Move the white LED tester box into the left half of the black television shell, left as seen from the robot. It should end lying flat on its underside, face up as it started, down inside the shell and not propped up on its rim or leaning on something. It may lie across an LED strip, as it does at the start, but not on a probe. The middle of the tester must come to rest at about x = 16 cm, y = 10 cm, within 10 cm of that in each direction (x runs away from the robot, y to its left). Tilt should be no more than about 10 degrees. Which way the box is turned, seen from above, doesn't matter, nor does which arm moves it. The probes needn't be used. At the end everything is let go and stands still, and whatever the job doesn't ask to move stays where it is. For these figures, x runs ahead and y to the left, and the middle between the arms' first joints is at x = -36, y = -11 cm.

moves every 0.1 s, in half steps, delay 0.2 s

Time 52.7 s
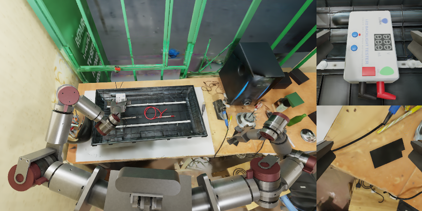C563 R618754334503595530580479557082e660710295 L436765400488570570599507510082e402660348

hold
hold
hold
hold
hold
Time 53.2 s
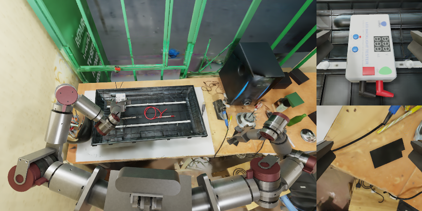C563 R618754334503595530580479557082e660710295 L436763399488570570599507510082e402658348

hold
hold
hold
hold
hold
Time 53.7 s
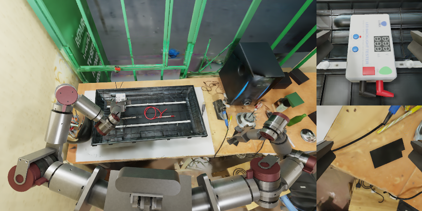C563 R618754334503595530580479557082e660710295 L436763399488570570599507510082e402658348

hold
hold
hold
hold
hold
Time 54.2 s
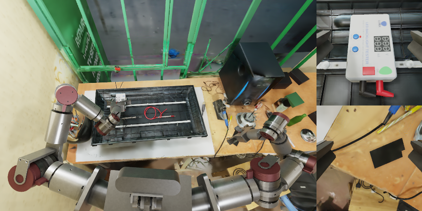C563 R618754334503595530580479557082e660710295 L436763399488570570599507510082e402658348

done
